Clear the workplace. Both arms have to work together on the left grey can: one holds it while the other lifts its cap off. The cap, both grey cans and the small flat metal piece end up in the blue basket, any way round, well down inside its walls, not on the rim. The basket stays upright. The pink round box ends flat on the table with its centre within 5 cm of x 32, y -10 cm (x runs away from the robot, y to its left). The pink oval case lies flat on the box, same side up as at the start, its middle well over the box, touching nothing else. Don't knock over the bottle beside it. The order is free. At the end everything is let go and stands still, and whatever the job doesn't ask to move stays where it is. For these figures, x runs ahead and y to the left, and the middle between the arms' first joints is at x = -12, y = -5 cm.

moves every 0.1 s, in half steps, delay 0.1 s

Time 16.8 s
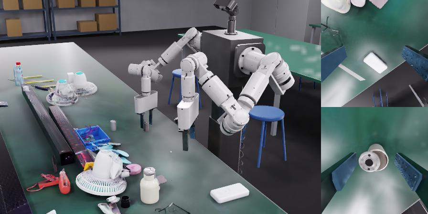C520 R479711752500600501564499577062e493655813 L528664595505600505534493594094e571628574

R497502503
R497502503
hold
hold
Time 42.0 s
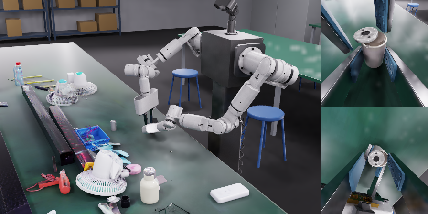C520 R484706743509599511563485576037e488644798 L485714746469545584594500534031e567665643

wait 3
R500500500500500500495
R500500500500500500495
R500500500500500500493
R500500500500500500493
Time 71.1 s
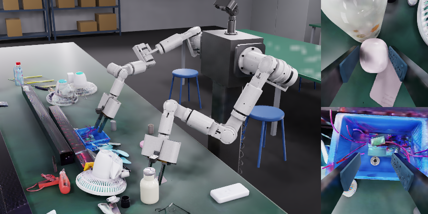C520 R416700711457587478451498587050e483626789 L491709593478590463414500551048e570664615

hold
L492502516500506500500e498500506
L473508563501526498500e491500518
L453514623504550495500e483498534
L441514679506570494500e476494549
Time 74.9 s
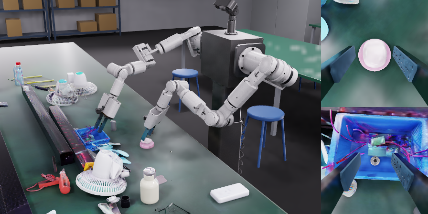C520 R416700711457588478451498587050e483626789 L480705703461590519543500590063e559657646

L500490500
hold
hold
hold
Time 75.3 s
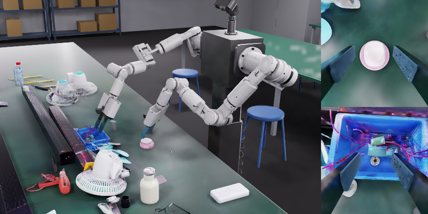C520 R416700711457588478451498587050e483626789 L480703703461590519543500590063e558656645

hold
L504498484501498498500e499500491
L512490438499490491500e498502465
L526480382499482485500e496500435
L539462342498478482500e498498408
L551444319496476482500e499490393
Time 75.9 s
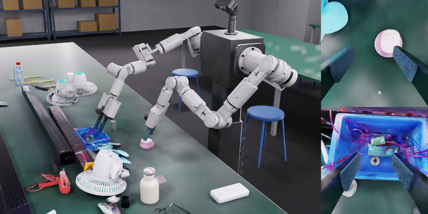C520 R416700711457588478451498587050e483626789 L484699686467593516535497594063e558656636

L558432317495478485500e501482392
L562430331493482491500e507480400
L553440366491486495500e508480420
L535462417494492498500e505486451
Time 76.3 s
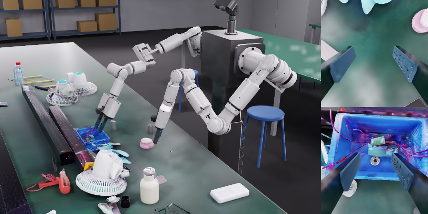C520 R416700711457588478451498587050e483626789 L496686651474596507520498598063e558653616

L514484467e503494480
L502498494
L500500500
hold
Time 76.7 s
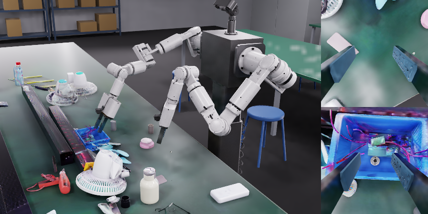C520 R416700711457588478451498587050e482626790 L499682643474596505518500598063e559652611

hold
R490502526501502496500e493500519
R468506595505506491500e478500560
R447506674507510486500e464498610
R443498726509512482500e465492643
R457488734509512480500e476486647
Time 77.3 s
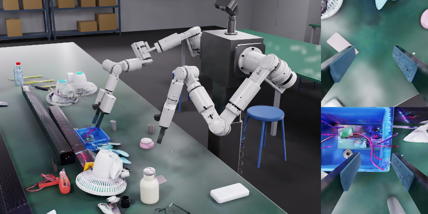C520 R408700736463591483455499589050e478626804 L499682644474596505518500598063e559652611

R476482700506510483500e488484626
R491484629503506491500e497488584
R498492552e500494536
R499498508
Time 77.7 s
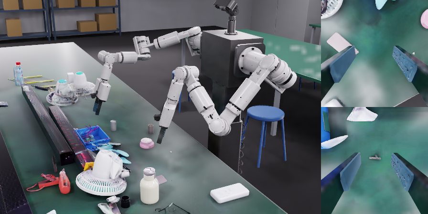C520 R404698770472595489460499592050e475623826 L499682643474596505518500598063e559652611

hold
hold
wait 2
R501512498
R501524498500502500500
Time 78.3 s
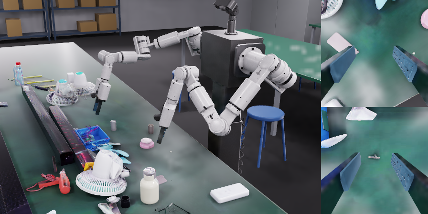C520 R404698770472595488460499592050e475624827 L499682643474596505518500598063e559652611

R501528498
R501520498500502500500
R502520501500504500500
R500524500
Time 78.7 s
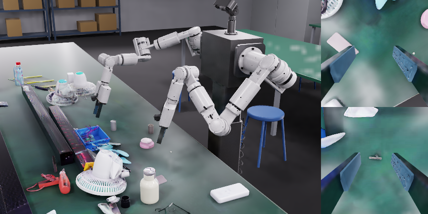C520 R404703769472595489462500592050e476626826 L499682643474596505518500598063e559652611

R500526500
R501522498500502500500
R501518498
R501516498500502500500
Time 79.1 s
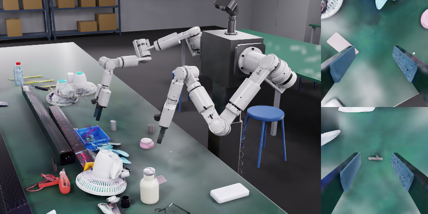C520 R405707769472595489463500593050e477628825 L499682643474596505518500598063e559652611

R502516501
R502516501500502500500
R500514500
R500510500
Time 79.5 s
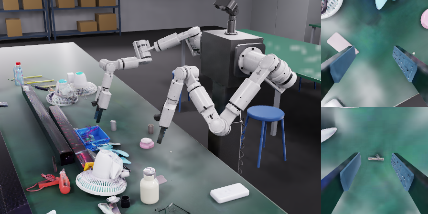C520 R405710769471595489464500593050e477629825 L499682643474596505518500598063e559652611

R501508498500502500500
R501508498
R500508500
R500508500
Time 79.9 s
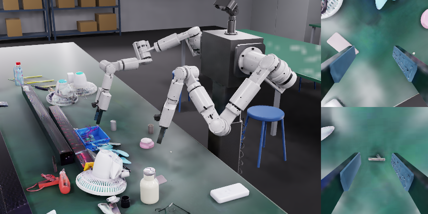C520 R405712769471595490465500594050e477630824 L499682643474596505518500598063e559652611

R500508500
R500508500500502500500
R500506500
R500504500
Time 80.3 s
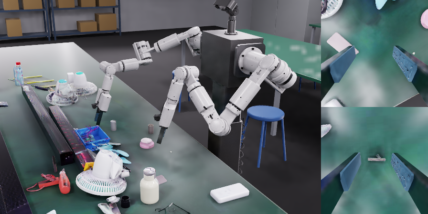C520 R405713769471595490465499594050e478630823 L499682643474596505518500598063e559652611

R500506500
R500506500
R500504500
R500504500
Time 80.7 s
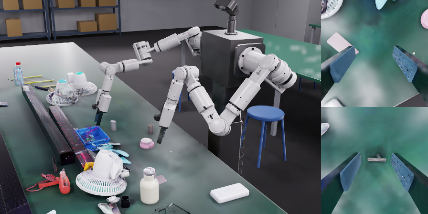C520 R405715769471595490465500594050e478631823 L499682643474596505518500598063e559652611

R500506500
R500506500500502500500
R501504498
R501504498
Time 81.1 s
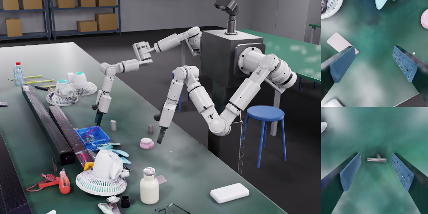C520 R405716769471595490466499594050e478631823 L499682643474596505518500598063e559652611

R500504500
hold
hold
hold
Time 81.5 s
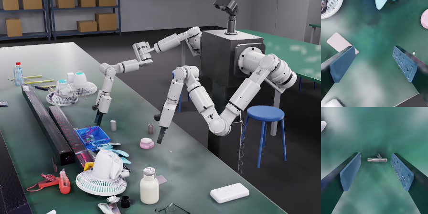C520 R405716769471595490466499594050e478631823 L499682643474596505518500598063e559652611

hold
R500504500
R499506502
R499504502
R497504501
R497504501
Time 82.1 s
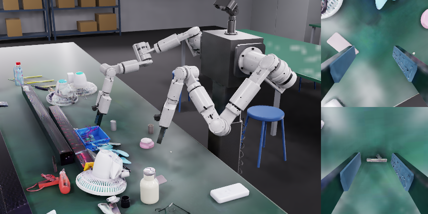C520 R405717769471595490466500594050e478632822 L499682643474596505518500598063e559652611

R500504500
R500504500
hold
hold
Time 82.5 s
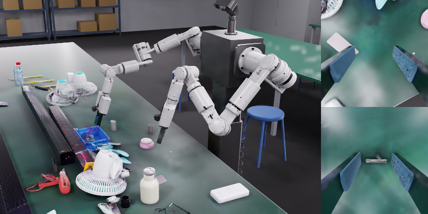C520 R405718769471595490466500594050e478632822 L499682643474596505518500598063e559652611

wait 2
R500500500500500500495
R500500500500500500495
R500500500500500500493
R500500500500500500493
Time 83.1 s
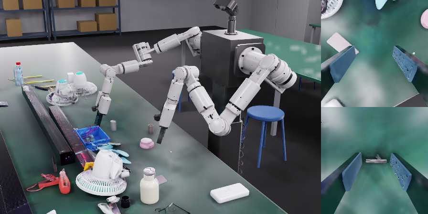C520 R405718769471595490466500594044e478632822 L499682643474596505518500598063e559652611

R500500500500500500493
R500500500500500500493
R500500500500500500493
R500500500500500500493
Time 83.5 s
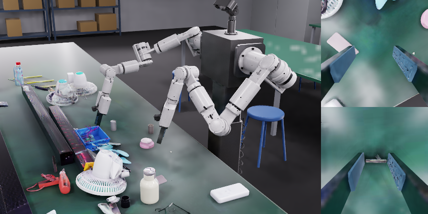C520 R405718769471595490466500594037e478632822 L499682643474596505518500598063e559652611

R500500500500500500493
R500500500500500500493
R499500502500500500495
R500500500500500500495
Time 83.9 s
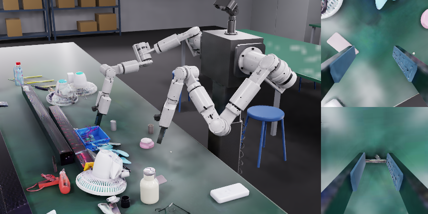C520 R405718769471595490466500594034e478632822 L499682643474596505518500598063e559652611

R500500500500500500507
hold
hold
hold
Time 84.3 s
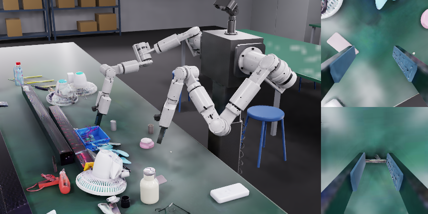C520 R405718769471595490466500594034e478632822 L499682643474596505518500598063e559652611

R500500500500500500514
R500500500500500500508
hold
hold
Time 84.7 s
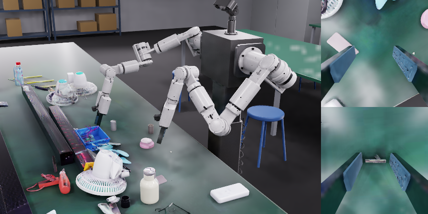C520 R405718769471595490466500594044e478632822 L499682643474596505518500598063e559652611

hold
hold
hold
hold
R500502500
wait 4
R500502500500500500495
R500502500500500500495
R500500500500500500493
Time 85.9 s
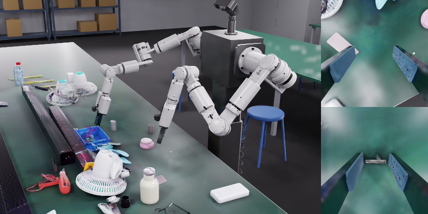C520 R404718769471595490466500594040e478632822 L499682643474596505518500598063e559652611

R500500500500500500493
R500500500500500500493
R500500500500500500493
R500500500500500500493
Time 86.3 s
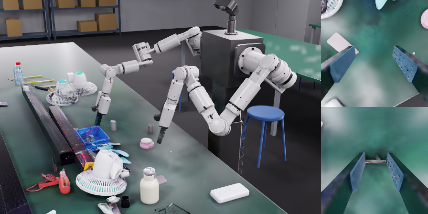C520 R404718769471595490466500594034e478632822 L499682643474596505518500598063e559652611

R500500500500500500495
R500500500500500500507
hold
hold
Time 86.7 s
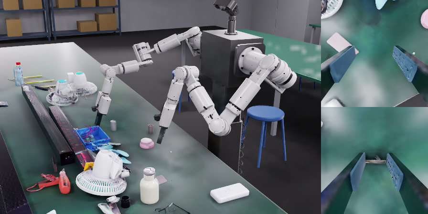C520 R404718769471595490466500594034e478632822 L499682643474596505518500598063e559652611

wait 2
R500488500
R500476500
R500474500
R498474499
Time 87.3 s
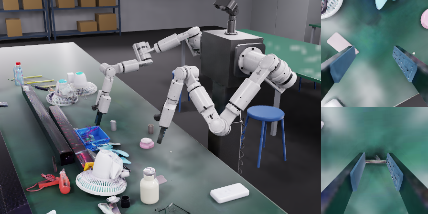C520 R405716769471595491466499594034e478631823 L499682643474596505518500598063e559652611

R500472500
R500470500
R500470500
R500482500
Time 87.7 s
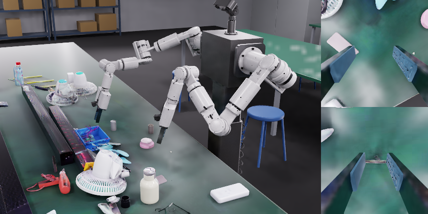C520 R404709770471595491466499594034e477629824 L499682643474596505518500598063e559652611

R498482499
R498474499
R501470498
R501472498
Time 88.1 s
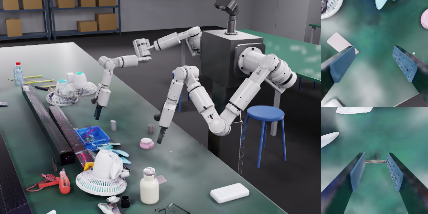C520 R404705770471595491466499594034e476627825 L499682643474596505518500598063e559652611

R500474500
R498484499
R498496499
hold
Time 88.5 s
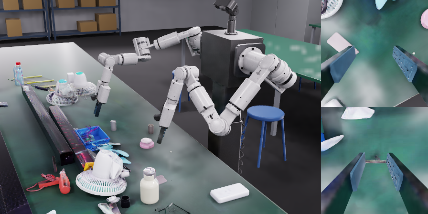C520 R404701770471595491466499594034e476625825 L499682643474596505518500598063e559652611

hold
R501500473e500500483
R508502407497494508500e500504442
R519500330495486515500e507508400
R537492281491480518500e518506368
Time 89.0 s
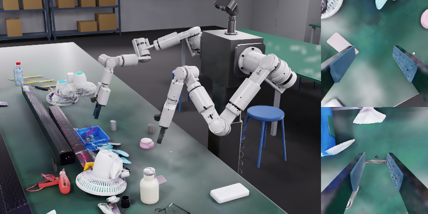C520 R405701757468594489464499593034e476625817 L499682643474596505518500598063e559652611

R554482269491480518500e528502363
R558478300492482516500e533496380
R546482368493486512500e525496426
R518492449496494505500e509500476
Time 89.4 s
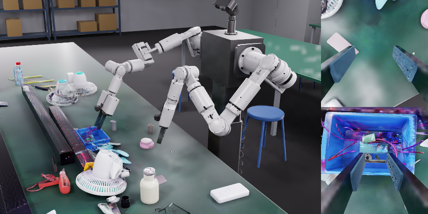C520 R415698714459588478452500588034e481626793 L499682643474596505518500598063e559652611

R503498492
hold
hold
hold
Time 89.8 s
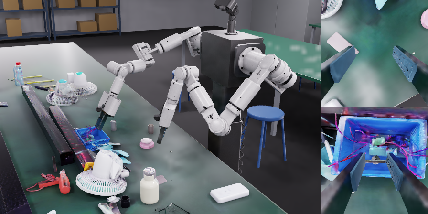C520 R416697711458588477451500587034e482626790 L499682643474596505518500598063e559652611

hold
R499512497
R496524499
R496528501
R496528501
R496526499
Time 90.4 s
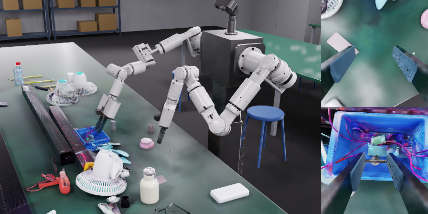C520 R415702711458588477451500587034e483627789 L499682643474596505518500598063e559652611

R498526499
R500528500
R502530501
R503528499
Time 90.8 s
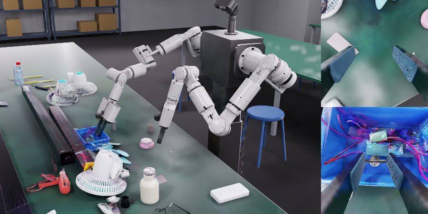C520 R415708711458588477451500587034e484629788 L499682643474596505518500598063e559652611

R501524498
R500520500
R500518500
R500514500
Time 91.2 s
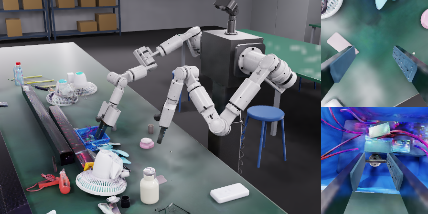C520 R415712711458588477451500587034e485630787 L499682643474596505518500598063e559652611

R501508498
R500504500502500501514
R500502500502500501509
hold
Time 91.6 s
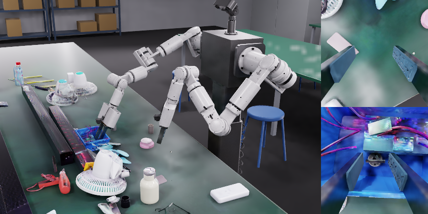C520 R415714711458588477451499587043e486631786 L499682643474596505518500598063e559652611

hold
hold
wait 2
R500488500
R500476500
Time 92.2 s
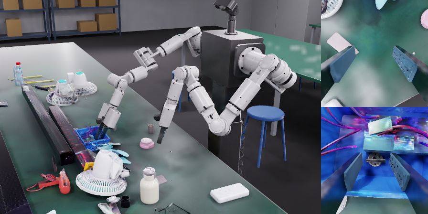C520 R415714711458588477451499587044e486630786 L499682643474596505518500598063e559652611

R500470500
R499472502
R499472502500500500510
R500472500500500500510
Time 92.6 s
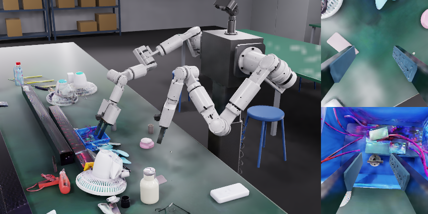C520 R415708711458588478451499587046e485629787 L499682643474596505518500598063e559652611

R500472500500500500505
R500472500
R498472499
R500474500
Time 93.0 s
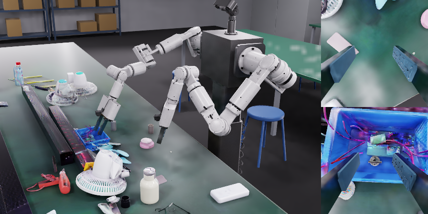C520 R415702711458588478451498587053e483627788 L499682643474596505518500598063e559652611

R500486500
hold
hold
hold
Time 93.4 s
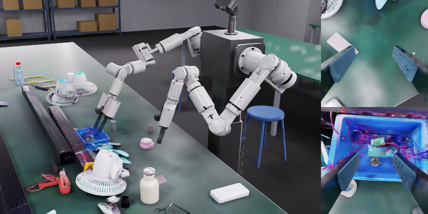C520 R415700711457588477451499587053e482626789 L499682643474596505518500598063e559652611

R498500506498498499500e496502511
R490500522498492499500e489510536
R484500545497486501500e482516568
R486500567495482502500e478522601
R494502587495476502500e479522627
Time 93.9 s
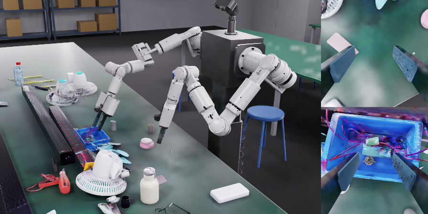C520 R413699718460587471442501582053e480628803 L499682643474596505518500598063e559652611

R507502603497472503500e489518641
R529502608499468504500e500512647
R548504609501468503500e510504642
R560504603502470501500e519498630
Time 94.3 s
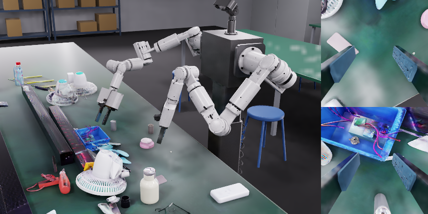C520 R417699737465585462427500568053e478631827 L499682643474596505518500598063e559652611

R563504589503474499500e524492611
R556504569503480499500e521490582
R536502541501488498500e516494550
R513500517e506498519
